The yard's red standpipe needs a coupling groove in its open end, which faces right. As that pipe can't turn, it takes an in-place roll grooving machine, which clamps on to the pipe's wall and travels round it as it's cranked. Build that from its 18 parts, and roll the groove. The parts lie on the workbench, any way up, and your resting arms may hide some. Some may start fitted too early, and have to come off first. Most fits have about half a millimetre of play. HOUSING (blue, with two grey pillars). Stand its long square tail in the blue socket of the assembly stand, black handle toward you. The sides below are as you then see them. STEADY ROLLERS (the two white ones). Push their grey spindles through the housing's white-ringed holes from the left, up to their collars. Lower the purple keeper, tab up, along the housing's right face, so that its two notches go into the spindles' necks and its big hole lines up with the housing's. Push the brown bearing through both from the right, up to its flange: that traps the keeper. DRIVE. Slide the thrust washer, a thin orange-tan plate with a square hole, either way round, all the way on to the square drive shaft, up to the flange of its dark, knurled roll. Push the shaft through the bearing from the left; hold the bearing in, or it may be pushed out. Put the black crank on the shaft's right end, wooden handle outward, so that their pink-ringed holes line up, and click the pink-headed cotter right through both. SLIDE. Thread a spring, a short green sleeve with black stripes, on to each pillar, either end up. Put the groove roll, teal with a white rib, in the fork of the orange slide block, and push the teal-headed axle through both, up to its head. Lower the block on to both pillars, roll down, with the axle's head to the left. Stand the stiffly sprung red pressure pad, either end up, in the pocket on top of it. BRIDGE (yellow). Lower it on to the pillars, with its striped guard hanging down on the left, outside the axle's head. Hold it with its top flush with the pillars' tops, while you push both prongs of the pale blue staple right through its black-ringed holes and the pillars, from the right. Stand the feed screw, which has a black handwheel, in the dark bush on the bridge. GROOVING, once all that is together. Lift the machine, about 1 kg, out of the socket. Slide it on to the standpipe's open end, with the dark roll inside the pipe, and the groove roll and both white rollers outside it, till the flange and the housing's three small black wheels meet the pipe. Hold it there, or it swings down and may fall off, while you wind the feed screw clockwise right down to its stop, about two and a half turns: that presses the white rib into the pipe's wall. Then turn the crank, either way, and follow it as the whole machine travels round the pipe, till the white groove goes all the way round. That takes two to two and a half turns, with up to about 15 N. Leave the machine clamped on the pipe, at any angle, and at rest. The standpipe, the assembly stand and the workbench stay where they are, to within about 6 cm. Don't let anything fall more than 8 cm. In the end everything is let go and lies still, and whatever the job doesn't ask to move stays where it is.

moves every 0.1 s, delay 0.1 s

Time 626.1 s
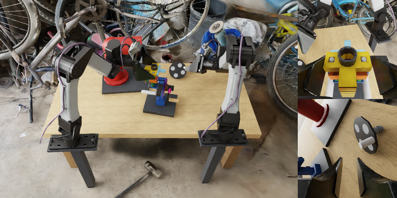C548 R554724504418530548555564554028 L512688459598497480480500402086

R500479505495496499500
R500476503493495499500
R499467502493493499500
R499460500492491499500
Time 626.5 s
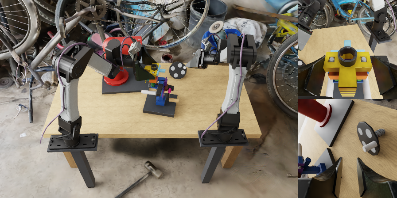C548 R555716506417534544554565553028 L512688459598497480480500402086

R498457498494489499500
R498457496495488500500
R497466493496486501500
R497473494497484501500
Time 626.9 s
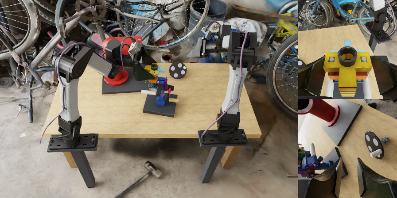C548 R554701509413535535550564559028 L512688459598497480480500402086

R496495499499482503500
R496520503497481505500
R496547503493481508500
R496556504492483509500
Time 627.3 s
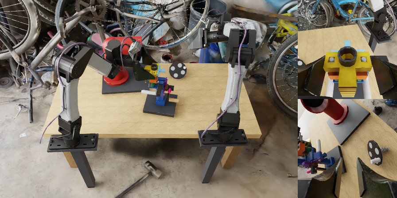C548 R554700514407532519536560572028 L512688459598497480480500402086

R496550503494486511500
R496541503495488512500
R497530503496491512500
R498526502496494512500
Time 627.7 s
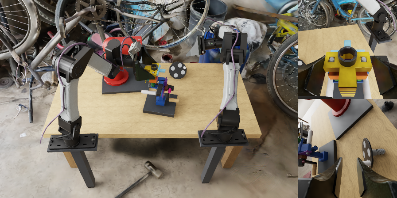C548 R554711519404526509523560576028 L512688459598497480480500402086

R498523498495496510500
R499521499496498510500
R498522502498499508500
R496525504500500508500
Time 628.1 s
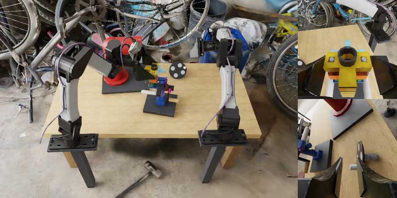C548 R553715521402519506516557581028 L512688459598497480480500402086

R496524505499500506500
R495523506499500504500
R495521502497500503500
R494519498494500503500
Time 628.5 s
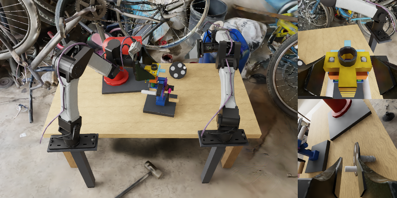C548 R552718522402517506514554583028 L512688459598497480480500402086

R496518496493501503500
R497516496492501503500
R498510498494501503500
R499500502497501503500
